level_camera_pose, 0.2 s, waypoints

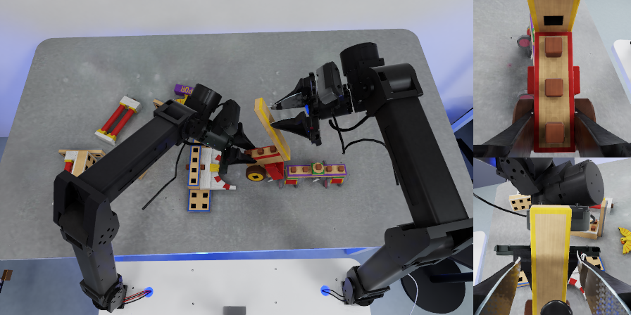R 81 530 331, -91 42 1, 8 16 98, 47. L 36 681 311, 81 56 -18, -10 -17 -98, 31. Camera 847, 0 91 41, 100 0 0
R520633333409542501508516598047 L509670328581556482490483402031

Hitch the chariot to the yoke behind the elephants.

R519634333410544502510516598047 L509670328581556482490482402000
